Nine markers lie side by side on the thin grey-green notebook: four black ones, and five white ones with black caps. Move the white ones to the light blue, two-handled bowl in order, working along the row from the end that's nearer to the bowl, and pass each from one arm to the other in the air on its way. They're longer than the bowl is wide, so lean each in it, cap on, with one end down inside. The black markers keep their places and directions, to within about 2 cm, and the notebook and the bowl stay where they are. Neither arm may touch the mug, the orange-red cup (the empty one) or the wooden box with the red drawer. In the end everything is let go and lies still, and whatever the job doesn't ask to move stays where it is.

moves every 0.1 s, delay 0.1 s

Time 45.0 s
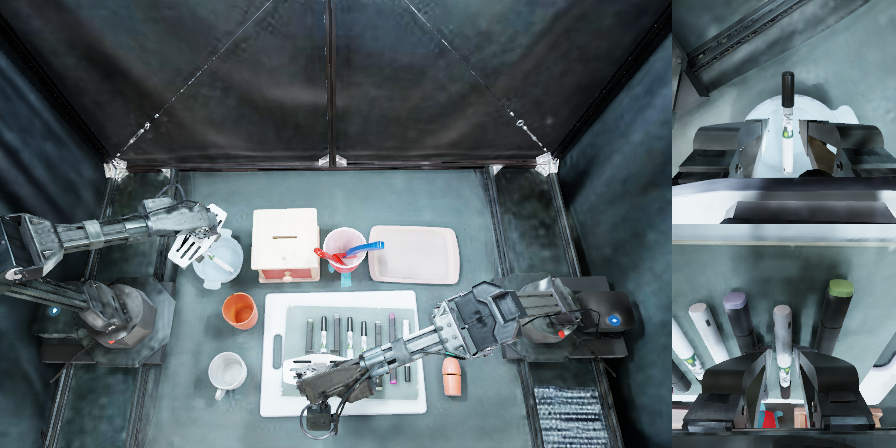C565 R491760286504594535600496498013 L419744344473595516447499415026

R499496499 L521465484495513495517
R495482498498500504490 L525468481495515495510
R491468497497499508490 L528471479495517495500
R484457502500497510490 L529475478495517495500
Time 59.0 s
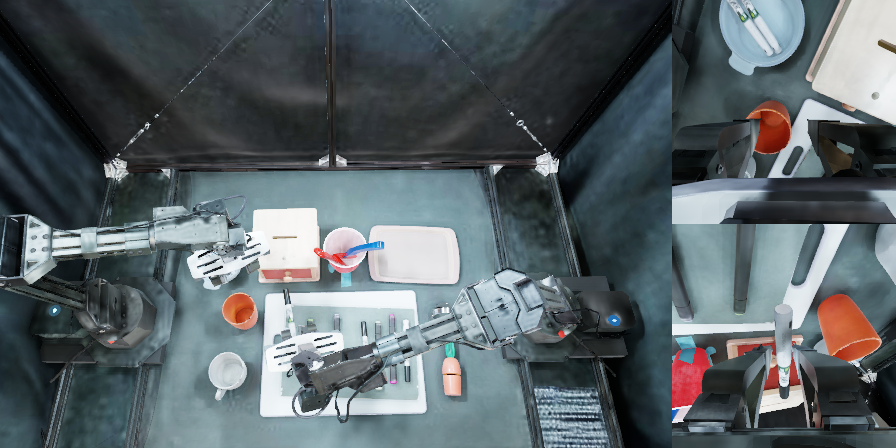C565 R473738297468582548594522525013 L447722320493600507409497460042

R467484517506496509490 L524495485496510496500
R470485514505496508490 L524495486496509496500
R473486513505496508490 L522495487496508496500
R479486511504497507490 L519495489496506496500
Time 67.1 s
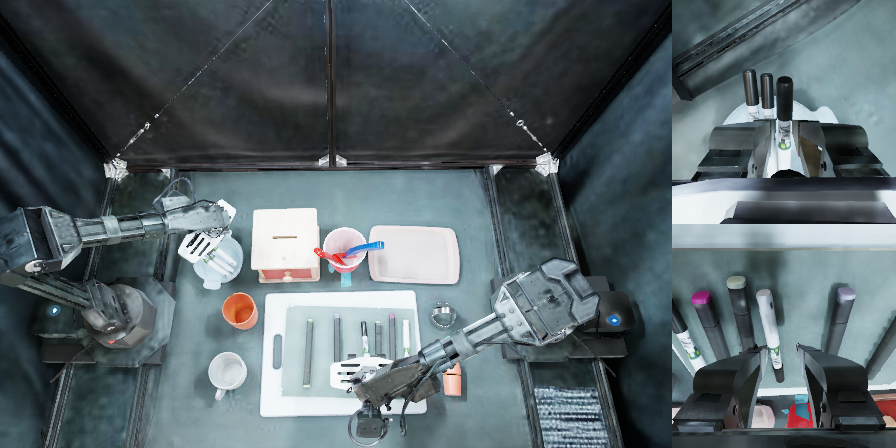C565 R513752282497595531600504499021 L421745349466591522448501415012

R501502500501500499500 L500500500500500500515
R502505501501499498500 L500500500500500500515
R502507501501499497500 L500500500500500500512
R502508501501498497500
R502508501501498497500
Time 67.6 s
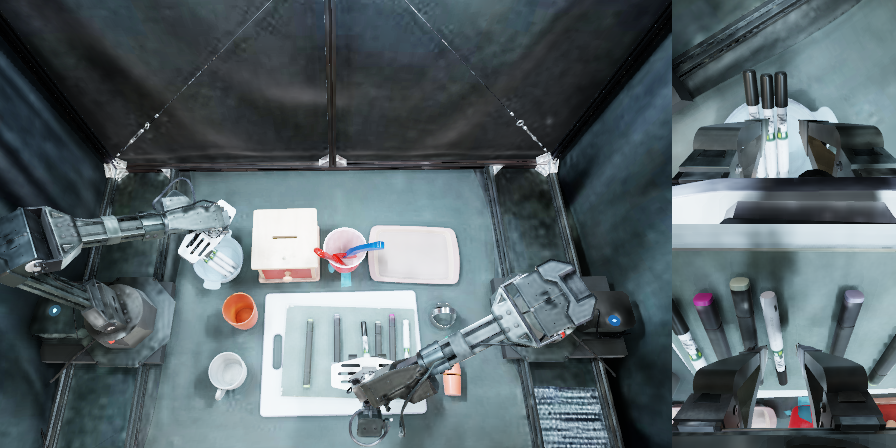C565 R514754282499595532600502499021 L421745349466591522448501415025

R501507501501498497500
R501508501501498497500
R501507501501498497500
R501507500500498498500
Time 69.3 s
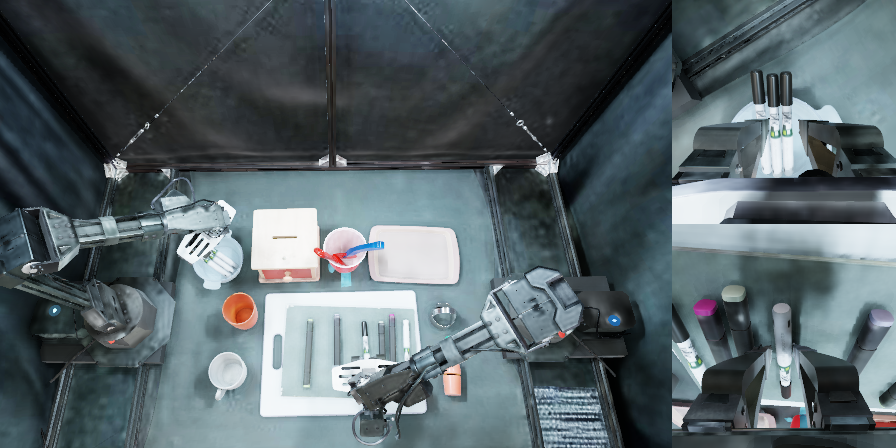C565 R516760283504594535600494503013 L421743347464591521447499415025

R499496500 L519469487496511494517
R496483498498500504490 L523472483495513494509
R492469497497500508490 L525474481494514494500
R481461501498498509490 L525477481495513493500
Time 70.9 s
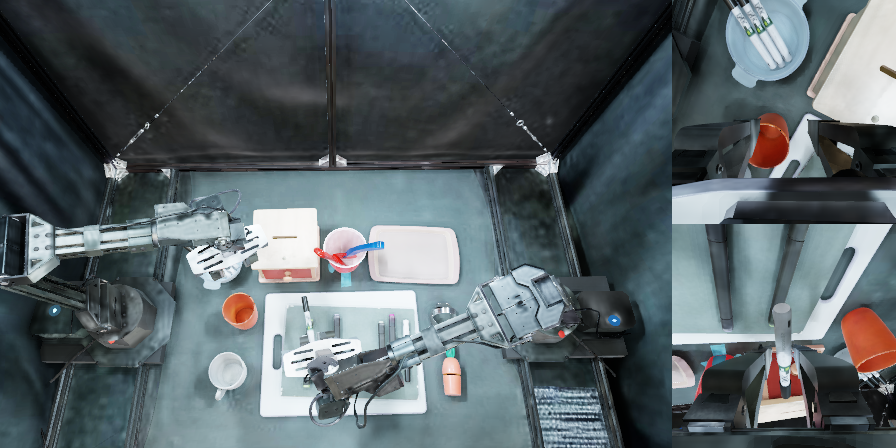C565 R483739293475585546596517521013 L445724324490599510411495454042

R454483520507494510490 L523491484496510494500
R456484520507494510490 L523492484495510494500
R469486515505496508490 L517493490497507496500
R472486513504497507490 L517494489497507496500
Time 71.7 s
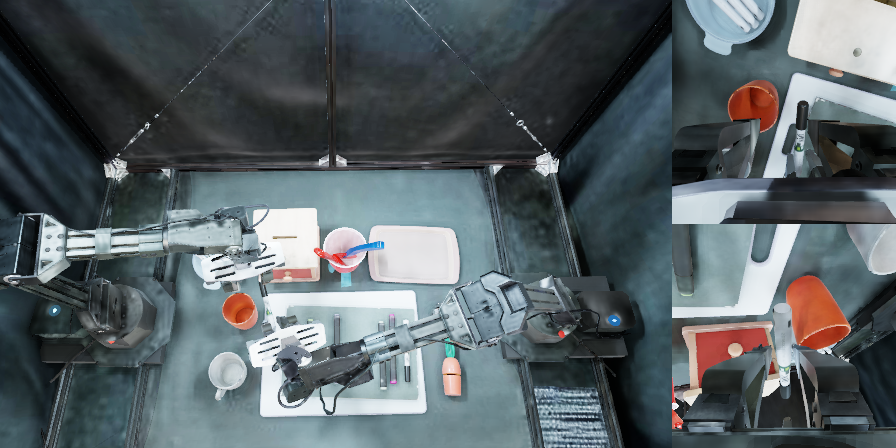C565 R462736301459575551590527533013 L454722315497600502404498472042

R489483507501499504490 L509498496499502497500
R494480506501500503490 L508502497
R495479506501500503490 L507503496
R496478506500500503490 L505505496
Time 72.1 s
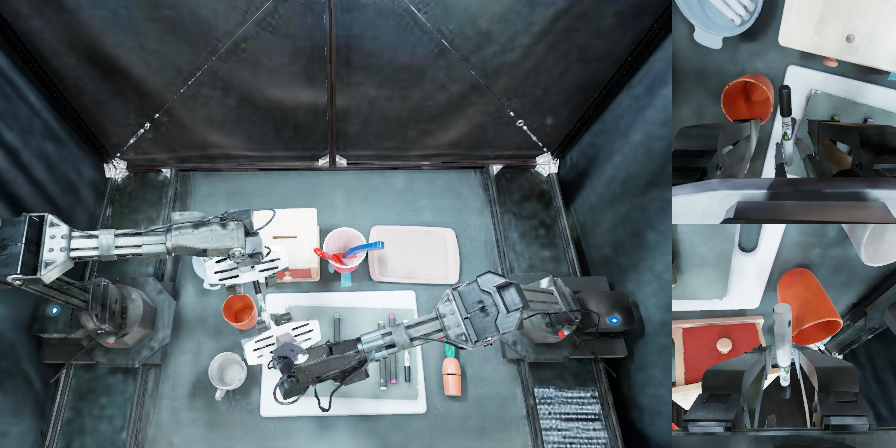C565 R460735302457574552589528535013 L456722314499600501403499475042

R496476504500500504490 L504506496
R496474505500501504490 L503507497
R496472506500501504490 L502506497
R496473506500500505490 L502503498
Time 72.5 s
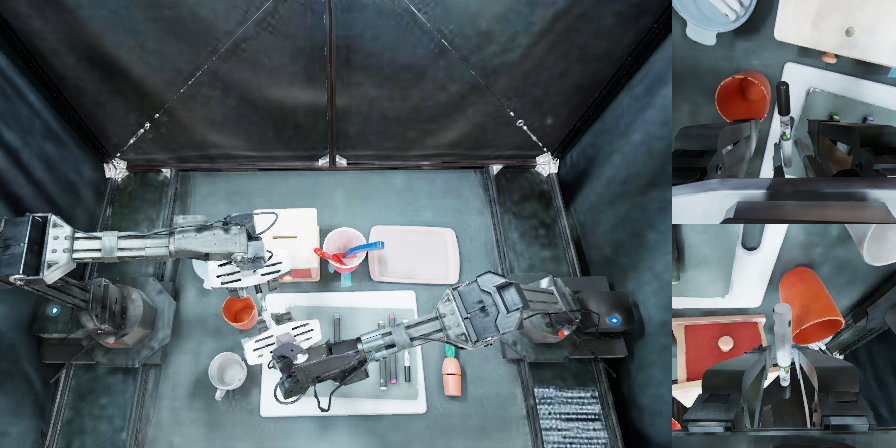C565 R461735302458574552590526535013 L457724313500600501403500475042

R495475504500500505490 L502502498
R496476505500500505490
R496479505500500504490
R496478505500500504490
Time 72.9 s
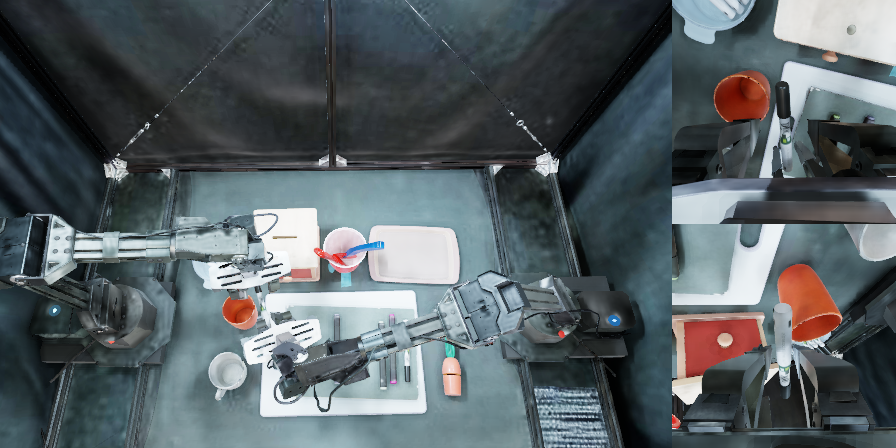C565 R461733302457574552590527535013 L457725312500600501403500475042

R496478506500500504490
R496481505500501504490
R497488503
R498494501
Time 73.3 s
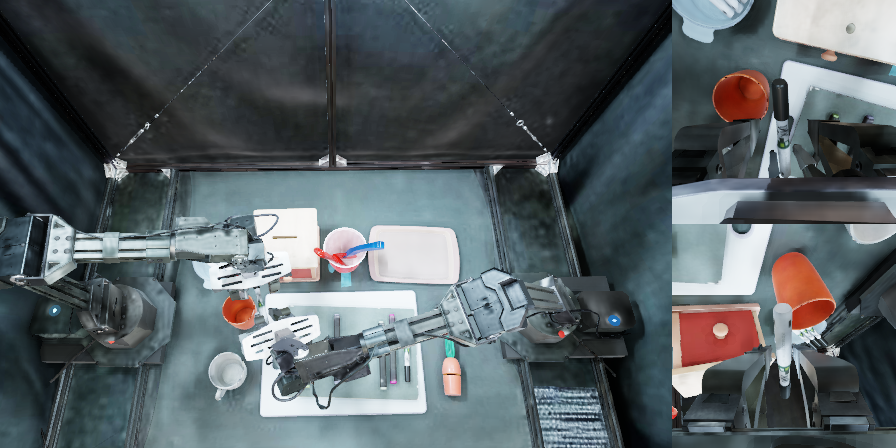C565 R460729303455573552589529535013 L458725312500600501403500475042

R500498500
hold
hold
hold
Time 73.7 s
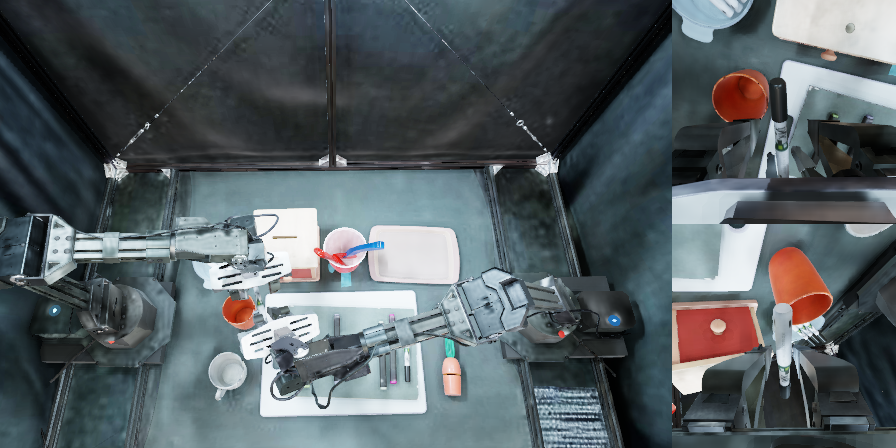C565 R459728303455572552589530535013 L458725312500600501403501475042

hold
L500499500500500500460
L500500501500500500460
R500502499 L500499500500500500472
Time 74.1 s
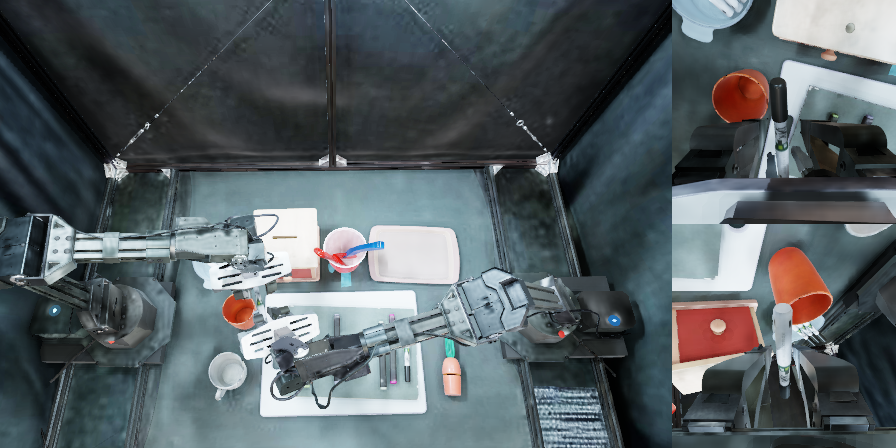C565 R460728303455572552589530535013 L458725312500600501403500475020

L501499500500500499489
L501499500500500499489
L501499501500500500489
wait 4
R500501500500500500518
R500500499500500500518
R501499497500499500515
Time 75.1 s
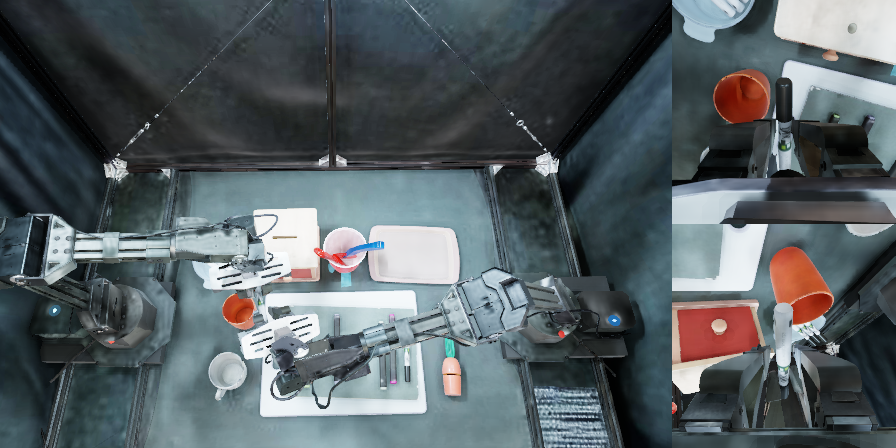C565 R460728303455572552589530535022 L457725312500600501403500475012

R503497498 L500499502
R507491493 L499497506
R512484489 L497495511
R522490482499501498500 L492494519501498500490
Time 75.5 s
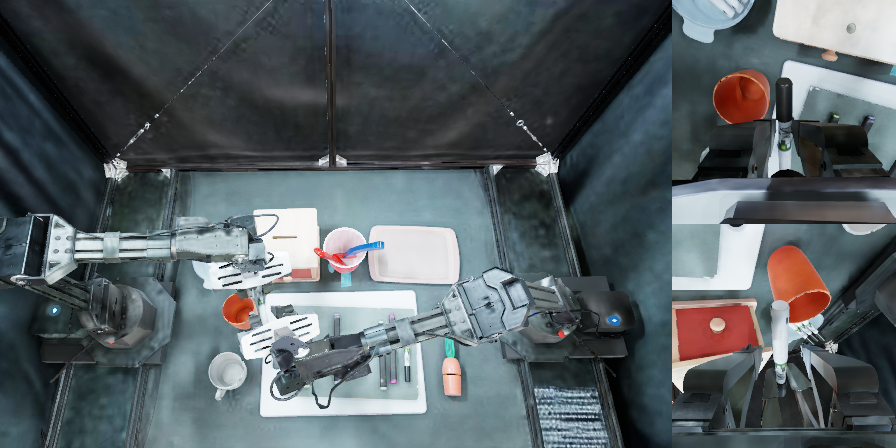C565 R460726303454572552589531535030 L458725313500600501403500476012

R531498478497502497500 L487493524502495501490
R537507479495504496490 L480493524504493502490
R541511483495505495490 L475495523505492503490
R542512486495505494494 L471498520505490504490
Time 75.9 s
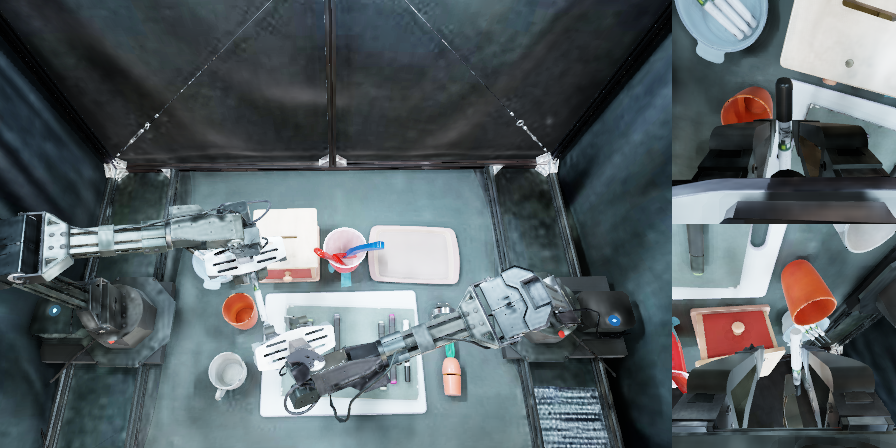C565 R469724297457575551590530532024 L454723320498600503405499470012

R542514489495505494500 L469499519505489504490
R543514490495505494500 L467500518506488504490
R543515490495505494500 L467500517506488505490
R544516490495505493500 L467501516506488505490
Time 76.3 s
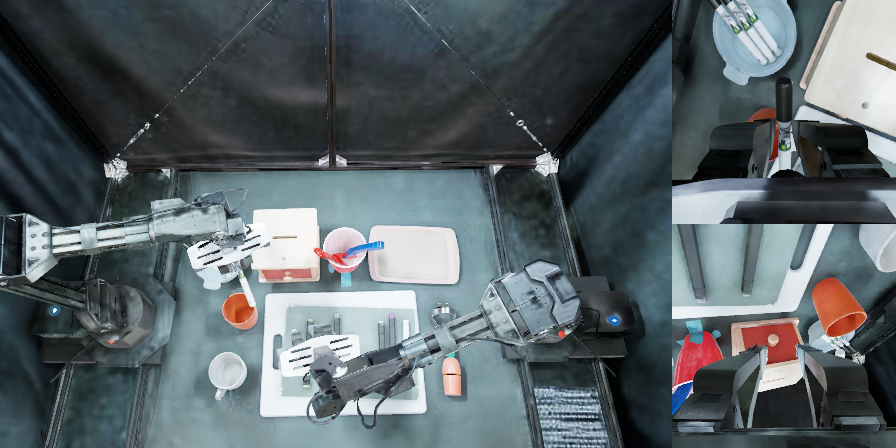C565 R482728293464580548593527525021 L445722326494599509409498458012

R544517490494505493500 L466502515506488506490
R544517490494505493500 L466502515506488505490
R544518491495505494500 L465503514506488505490
R544519491495505493500 L465505514506488506490
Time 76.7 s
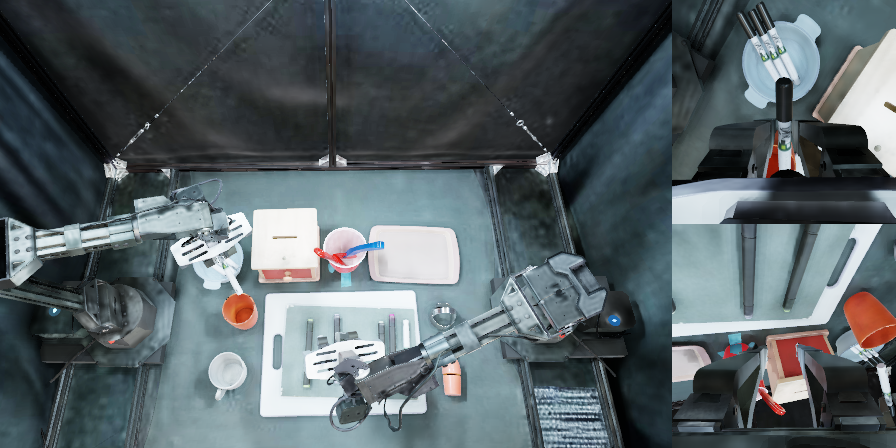C565 R495731291472585545596523517021 L435722331487598514416497445012

R544520490495505493500 L465506514506487507490
R544520491495505493500 L466509513507487507490
R544520491495505493500 L466512513507486506490
R544522491495505493500 L468517511507486507490
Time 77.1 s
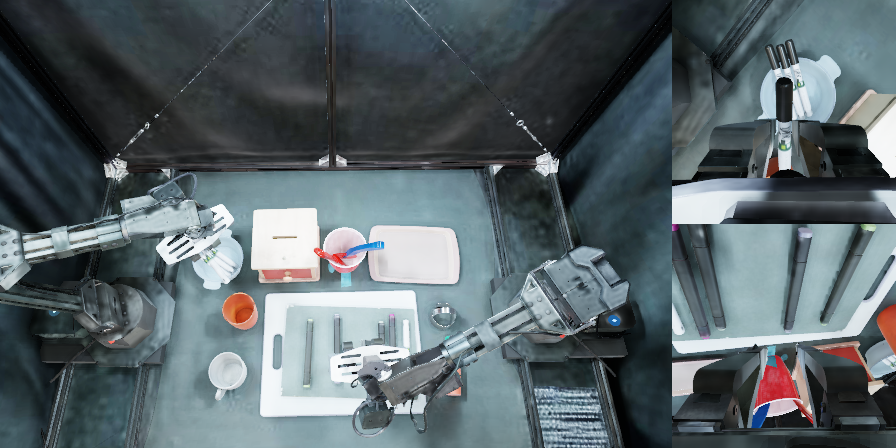C565 R507735288478588541598519511021 L426723335480596518425497434012

R544522492495505493500 L471519511507486506490
R544523492495505493500 L475524509506487507490
R543523493495505493500 L478527507505488506490
R531519495497504494500 L484522503503492505490
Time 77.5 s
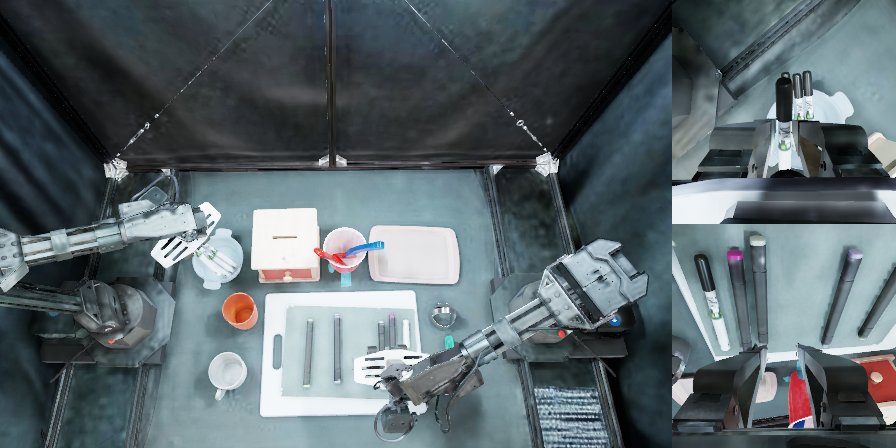C565 R520740285485592536599515505021 L418728339472593522437499422012

R527519496498503494500 L488520501503494505490
R526520496498503495500 L490521500502495505490
R527520497498503495500 L491521500502496505490
R524517498499502495500 L492517499501497504490
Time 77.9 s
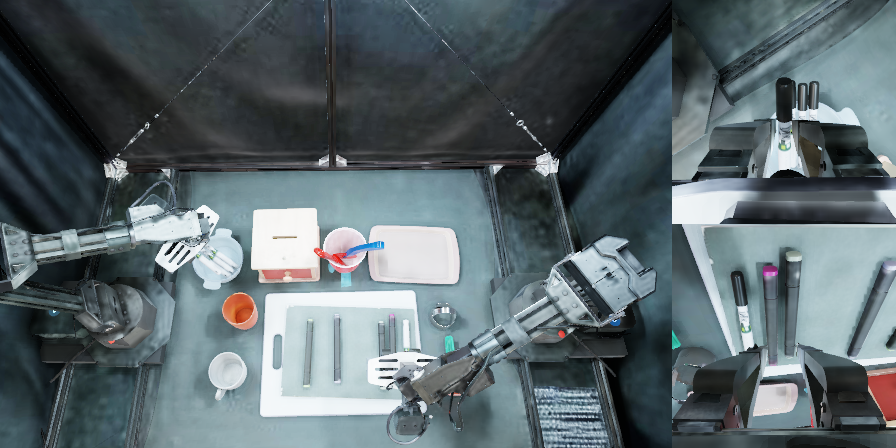C565 R529744284490594533599511500021 L415735340467591523446501416012

R519517499499502495500 L493516498501498504490
R516517500500502495500 L494515497501498504490
R515517500500501496500 L494514497500499504490
R515517501500501496500 L494513497500499504490
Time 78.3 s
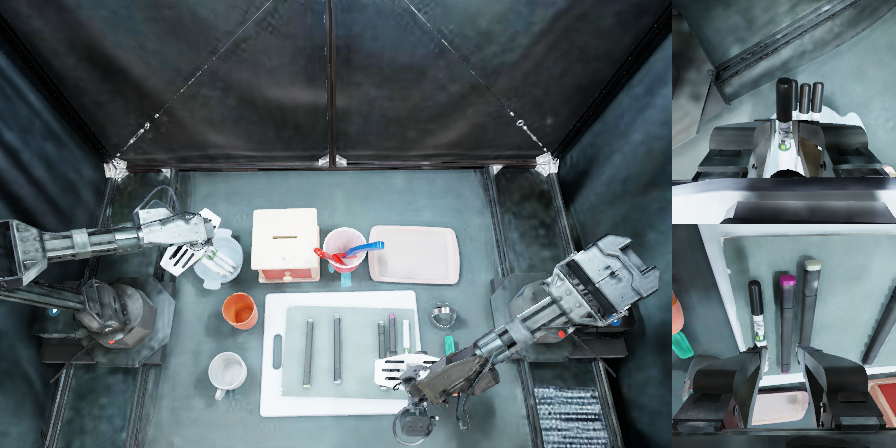C565 R532747283491595531600510498021 L415740340464591523449502414012

R515517500500501495500 L494513497500499503490
R515516500501502495500 L494512497501499503490
R514515500501502496500 L494512497500499503490
R513515501501501496500 L493509497500500504490
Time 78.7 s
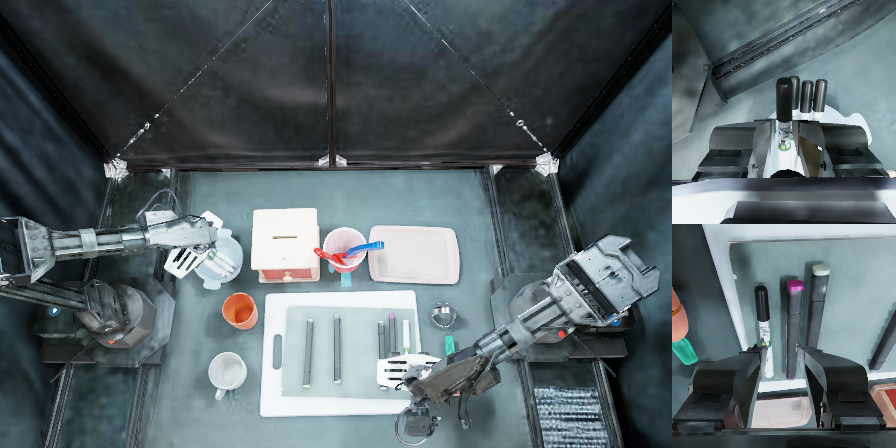C565 R534749282492595529600509497021 L415743340463590523451502413012

R512514502501501495500 L493506497500500503490
R511511502502501495500 L492505497500500503490
R510511502502501495500 L493504498499500503490
R510512502502500495500 L493504498499501503490
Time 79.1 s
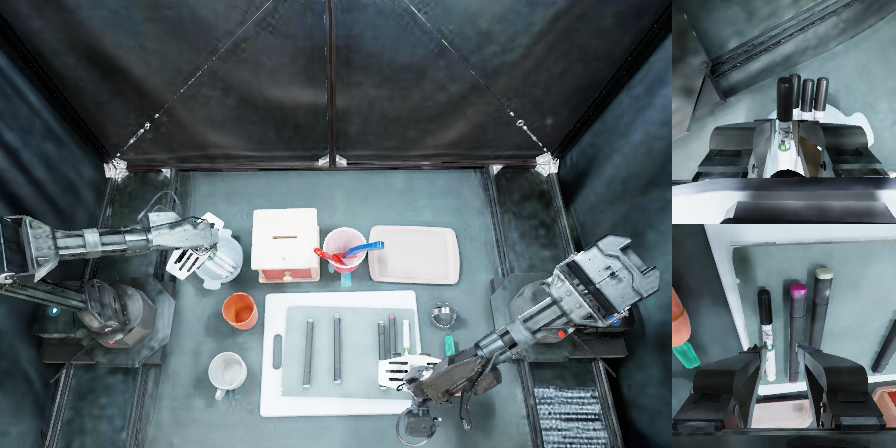C565 R534750282492595529600509497021 L416744340463590523452503413012

R510511503502500496500 L493503498
R508508502501500497500 L494503498
R506505501 L496502499
R503503500 L498501499
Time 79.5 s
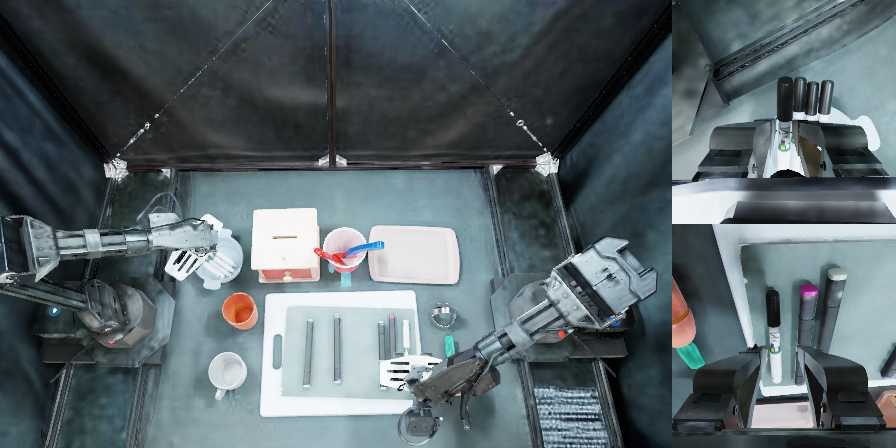C565 R536752283494595530600507497021 L414744340462589523451501413012

R501502500
hold
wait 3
R501502501501500499500 L500500500500500500515
R502505502501500498500 L500500500500500500515
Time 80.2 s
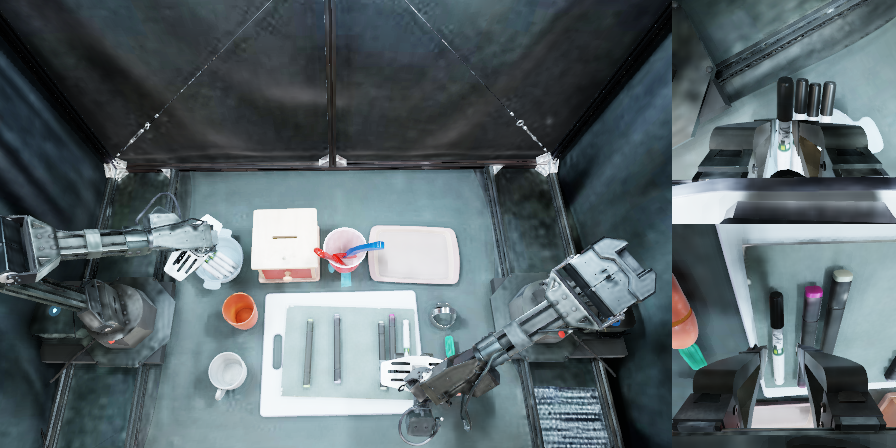C565 R537753283496595530600506497021 L414745339461589523451501413012

R502507502501500497500 L500500500500500500512
R502508502501500497500
R503508503502500497500
R502507503502500497500
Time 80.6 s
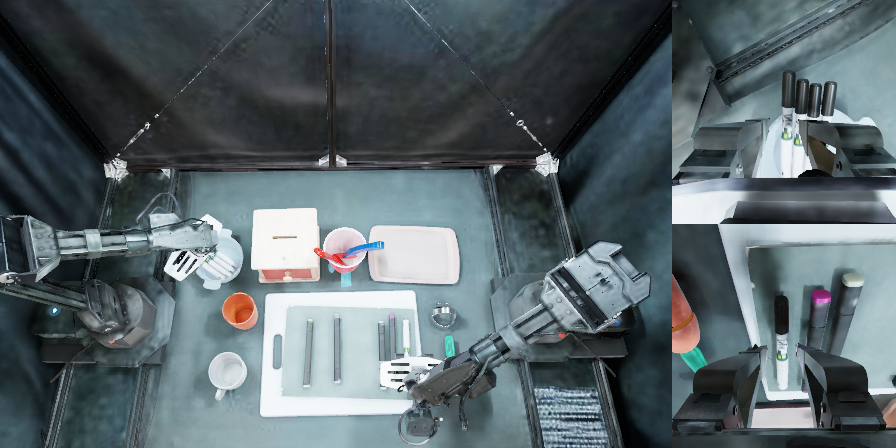C565 R538755283499595532600503496021 L414745339461589523451501413025

R502507503502500497500
R501507503
R501507503501500498500
R501507503501500497500
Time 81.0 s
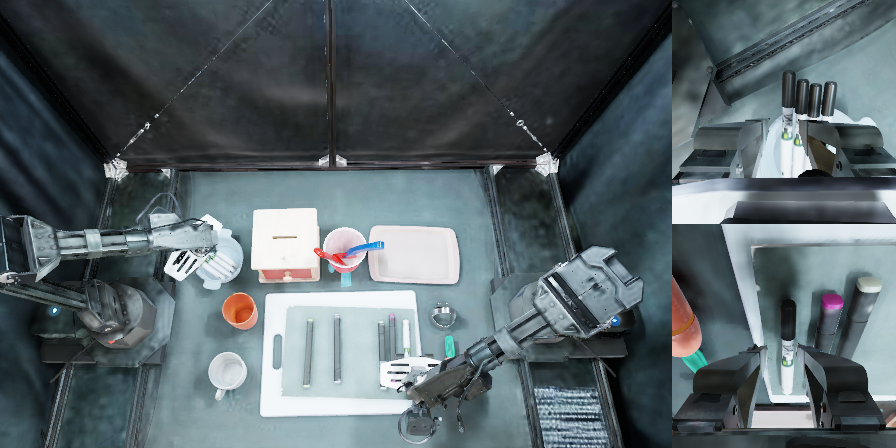C565 R539758284502594534600499496021 L414745339461589523451501413025

R501507503501500497500
R501508503501500497500
R500505502
R500500500500500500500
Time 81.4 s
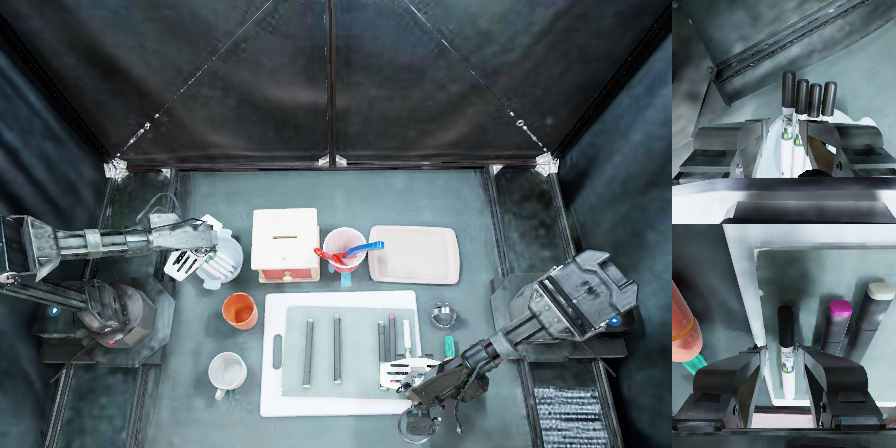C565 R540760284504594535600497496021 L414745339461589523451501413025

hold
R500500500
R500498500
hold
R500499500500500500480 L502495499
R500499500500500500480 L505489497
R499499500500500500488 L508482496499502499500
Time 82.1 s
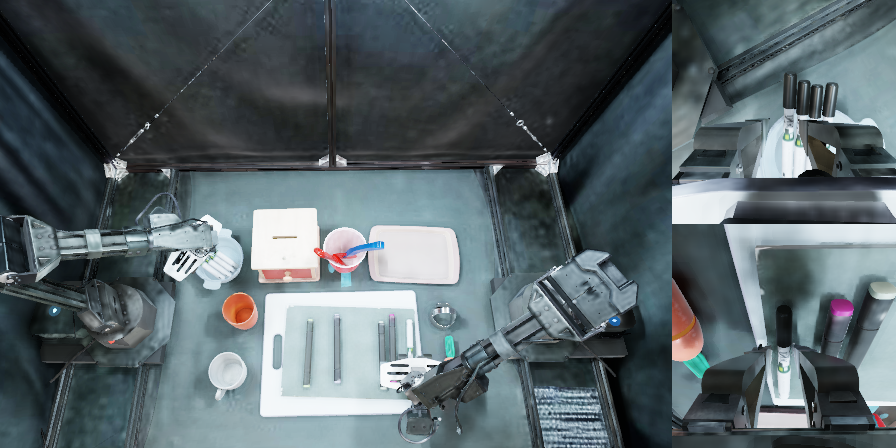C565 R540760284505593535600497496013 L413744339459589522451500413025

R499499500500500500488 L514475496498505496500
R498497499499500501488 L517473495497507495517
R497495499 L520473493497508494517
R492481496496500506490 L523475491496509493510
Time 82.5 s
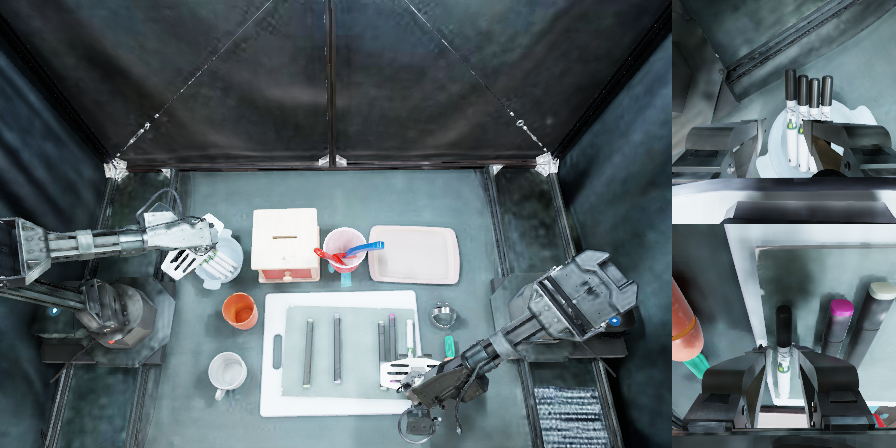C565 R540760284505594535600497496013 L415739337461589522447497415032

R487467494494500511490 L525477490495510493500
R477464498496498510490 L525480490495510493500
R470468505500497507490 L524482491496510493500
R470474508502498504490 L520485492497508494500
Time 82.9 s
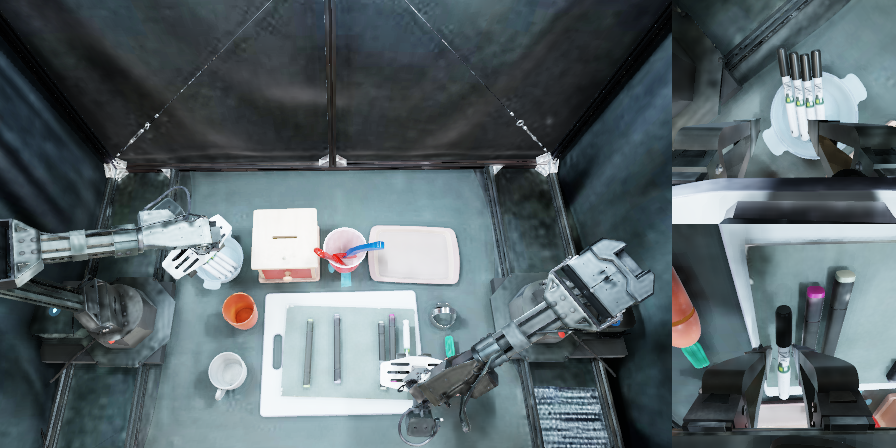C565 R536751283497595531600504497013 L422732333469593520435495424042

R465477511503498505490 L520487492497507494500
R461481511504497505490 L521487492496508494500
R459483512505496505490 L521487492496508494500
R458485513505496505490 L521488492496508494500
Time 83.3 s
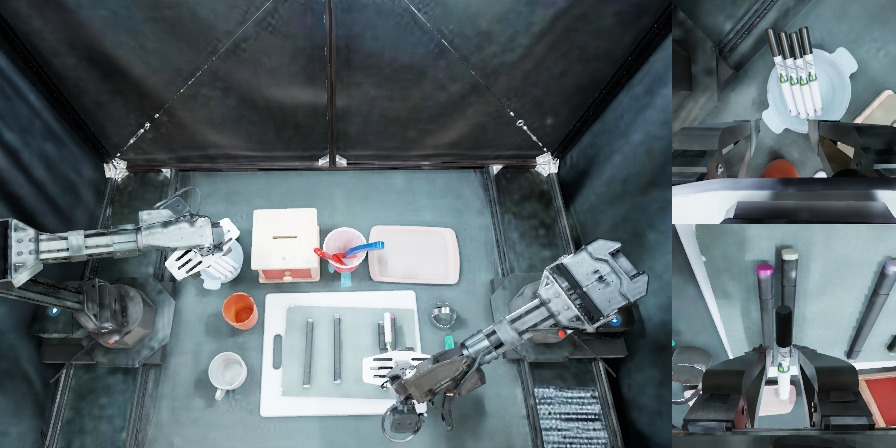C565 R525745285491594534600509501013 L428729330474595519428494431042

R457486514505495505490 L522490491496508495500
R457487514505495506490 L522490491496508495500
R456487514506496506490 L523490490496508495500
R455487514506496506490 L523490490496508494500
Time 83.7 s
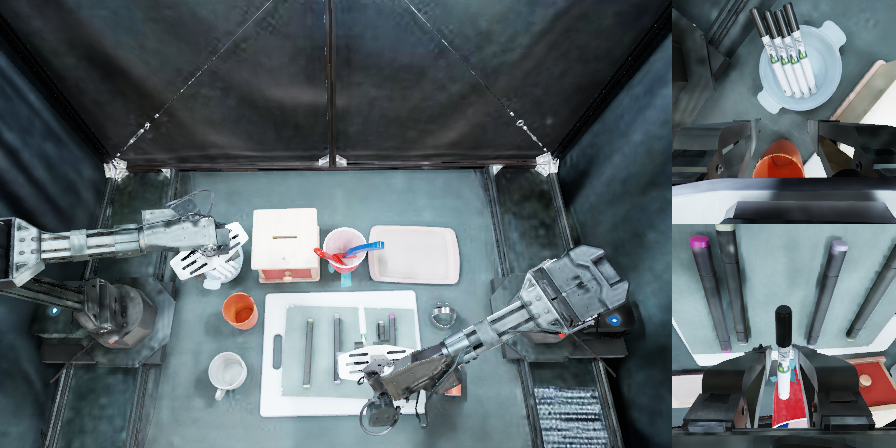C565 R511741289484591539599514508013 L433726327480597516421494439042

R455487514506495506490 L523491491496508494500
R456487515506495506490 L523492491496509494500
R455487515506495506490 L523491490496509494500
R455487515506496507490 L523490490496508494500
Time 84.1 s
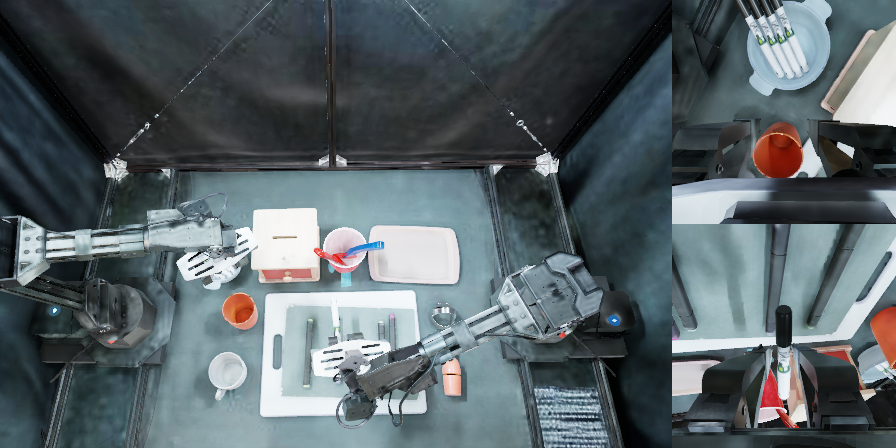C565 R497739292477587544597518515013 L439725324485598513415493448042

R455487515505496507490 L524491490496508494500
R454487515505495507490 L524491491496508493500
R455486515506495507490 L524492490496508494500
R455487516506495507490 L524492490496508494500
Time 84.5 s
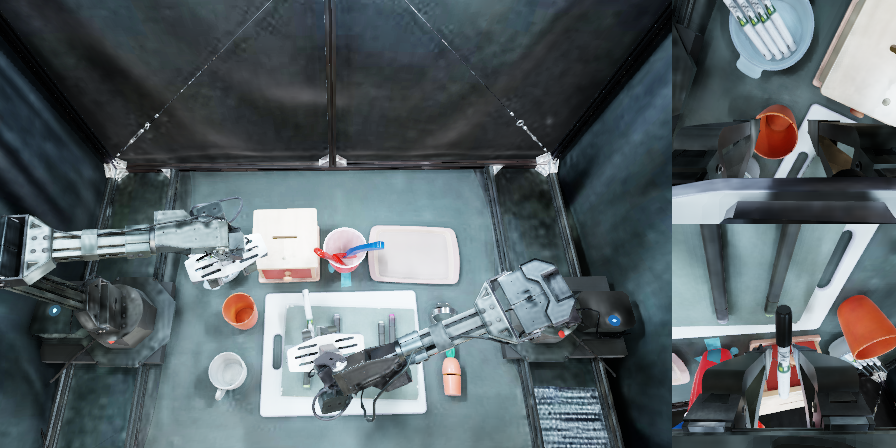C565 R485738295470583547595522521013 L444724321489599510410494456042

R455487515506495507490 L525491489495509493500
R458486515506495507490 L524491490496508494500
R461485514505496507490 L523492490496508494500
R466486513505496506490 L522492491496507494500
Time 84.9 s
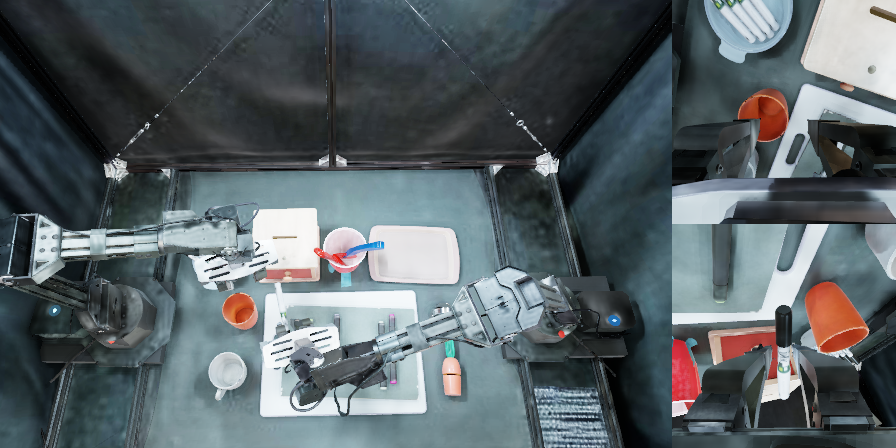C565 R469737299462578550592526530013 L450723317494600505406496467042

R470486511504497506490 L521492492496506494500
R475487510503497505490 L518492494497505494500
R482486508502498505490 L514493496498503495500
R490483506502499504490 L511497496499502496500
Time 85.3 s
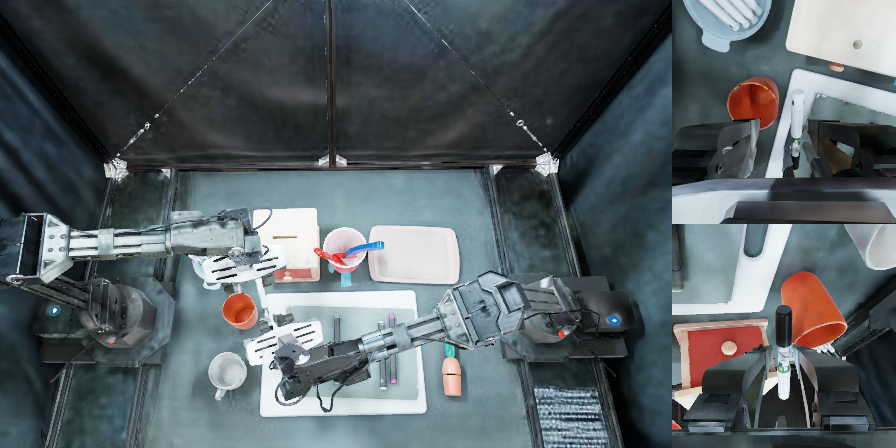C565 R461736302457574552590528534013 L455722314497600501403497474042

R494480504501500503490 L509500496500501497500
R496478504 L508501496500500496500
R497478504 L507501496500500497500
R498478504 L505503497
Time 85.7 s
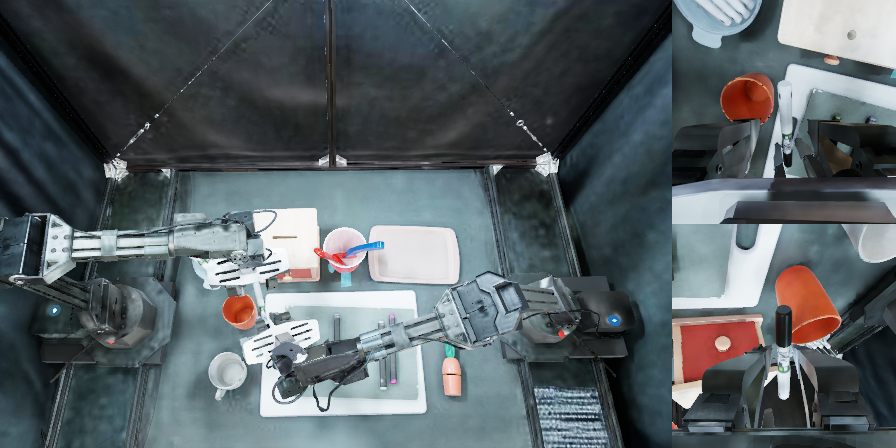C565 R460735302457574552589528535013 L456723313498600501403499476042

R498475504500500503490 L504504497
R497474504500500504490 L503504497
R496474504500500504490 L503502498
R496474505500500505490 L503500498
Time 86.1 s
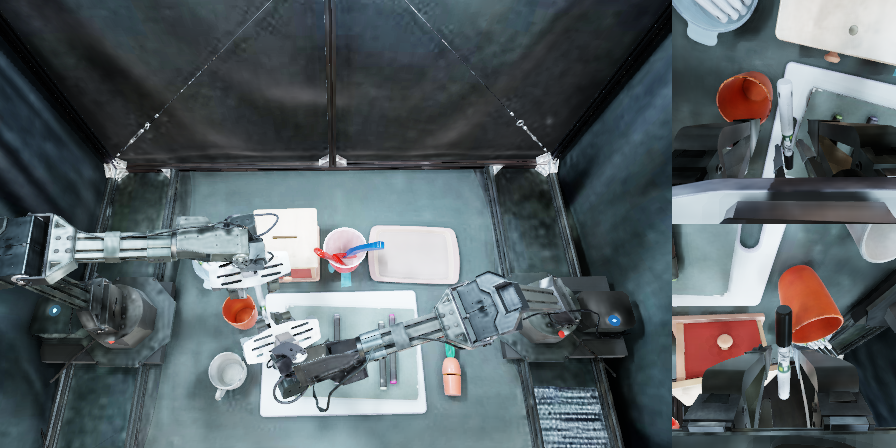C565 R460734302458574552590526535013 L457725312498600501403499476042

R496475504500500505490 L503498499
R497476504499500505490 L503498499
R497477504499501505490 L503497499
R497477504500501505490 L503498500
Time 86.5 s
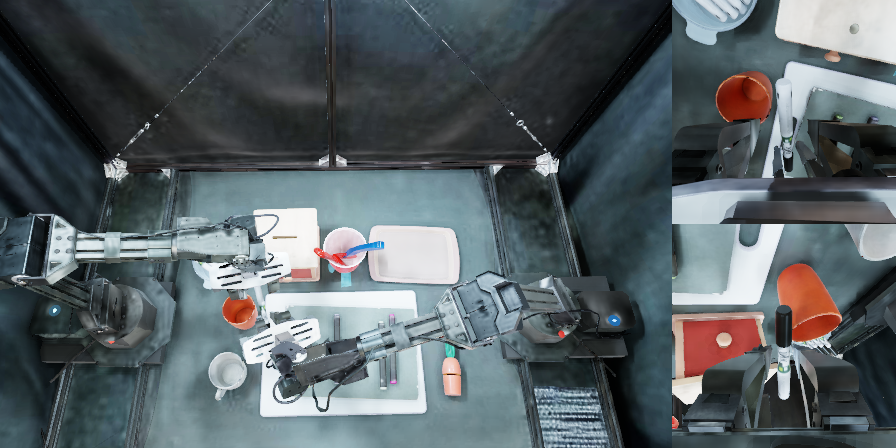C565 R460734302458574552590526536013 L457725312498600501403499476042

R497482504500501503490 L503498499
R498489503 L502497499
R499494502 L501498500
R499497500 L501498500
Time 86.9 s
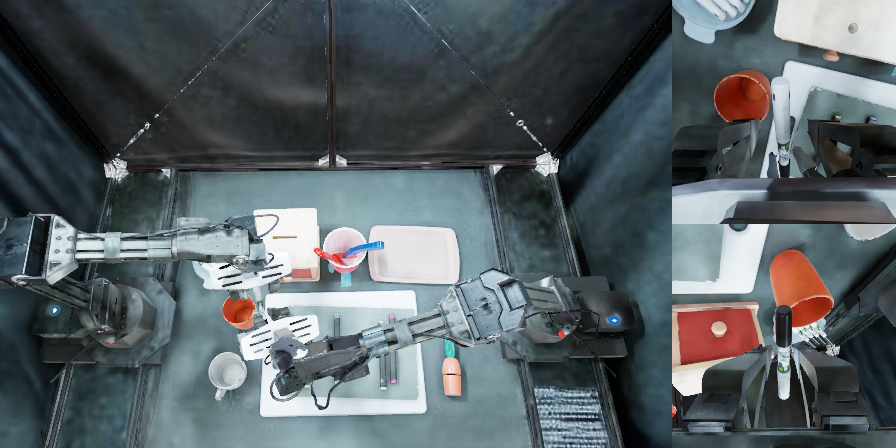C565 R459728303455573552589530535013 L457725312499600501403499476042

L501498501
L501498500
L501498500
R500502499 L501498500
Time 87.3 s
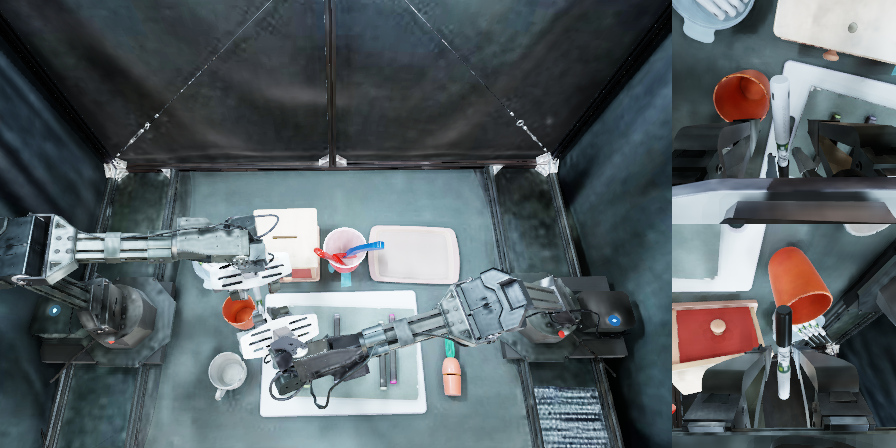C565 R459728303455572552589530535013 L458725312499600501403499476042

L501498500
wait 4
L500499500500500499460
L500499500500500499460
L500500500500500500472
L501501500500500500488
